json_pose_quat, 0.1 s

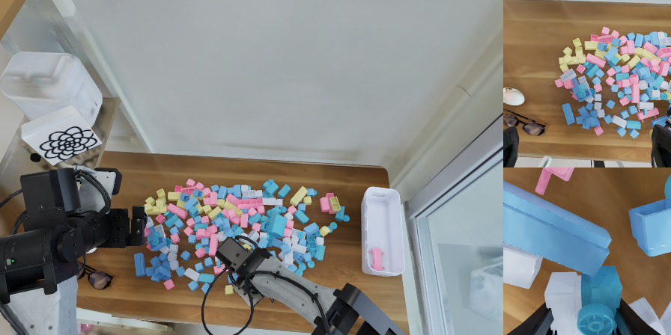R 198 7 18, 1 -1 -100, 71 -71 1, 38. L 272 276 331, 50 1 -87, 0 -100 -1, 98. Camera 66 5 924, 47 2 -88, 2 -100 -2
{"right": {"position": [0.198, 0.007, 0.018], "rotation": [0.005, 0.923, 0.384, 0.002], "gripper": 0.038}, "left": {"position": [0.272, 0.276, 0.331], "rotation": [0.004, -0.966, 0.001, -0.257], "gripper": 0.098}}

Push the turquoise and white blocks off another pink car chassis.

{"right": {"position": [0.198, 0.007, 0.017], "gripper": 0.028}, "left": {"rotation": [0.004, -0.966, 0.001, -0.258]}}
